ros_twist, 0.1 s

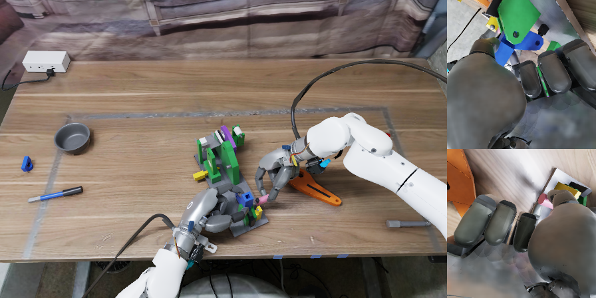R 450 -95 53, -58 12 -81, -80 -25 54, 12, tips -38 -151 233, -38 -174 233, -14 -141 137, 7 -140 130, 21 -146 122. L 422 -34 76, 16 -88 -46, 98 18 -1, 20, tips -57 155 217, -58 185 218, -25 149 131, -6 151 126, 10 156 118. Camera 37 28 877, 57 -1 -82, -3 -100 0

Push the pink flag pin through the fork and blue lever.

right_twist: {linear: {x: -0.007, y: 0.024, z: 0.000}, angular: {x: 0.00, y: 0.00, z: 0.00}}
right_gripper: {position: 0.000}
right_thumb: {thumb_x: 0.000, thumb_y: 0.000, thumb_z: 0.000}
right_index: {index_x: 0.000, index_y: 0.000, index_z: 0.000}
right_middle: {middle_x: 0.000, middle_y: 0.000, middle_z: 0.000}
right_ring: {ring_x: 0.000, ring_y: 0.000, ring_z: 0.000}
right_little: {little_x: 0.000, little_y: 0.000, little_z: 0.000}
left_twist: {linear: {x: 0.000, y: 0.000, z: 0.000}, angular: {x: 0.00, y: 0.00, z: 0.00}}
left_gripper: {position: 0.000}
left_thumb: {thumb_x: 0.000, thumb_y: 0.000, thumb_z: 0.000}
left_index: {index_x: 0.000, index_y: 0.000, index_z: 0.000}
left_middle: {middle_x: 0.000, middle_y: 0.000, middle_z: 0.000}
left_ring: {ring_x: 0.000, ring_y: 0.000, ring_z: 0.000}
left_little: {little_x: 0.000, little_y: 0.000, little_z: 0.000}
